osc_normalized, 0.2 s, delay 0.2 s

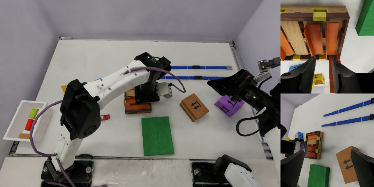R 300 -286 215, 83 47 -30, 19 -74 -65, 91. L 295 20 85, -1 1 -100, -100 -9 1, 29. Camera 9 3 706, 45 1 -89, 2 -100 -1

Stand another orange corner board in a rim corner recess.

[0.000, 0.000, 0.000, 0.000, 0.000, 0.000, -0.99, -0.012, 0.003, -0.069, 0.003, 0.003, -0.002, 0.38]
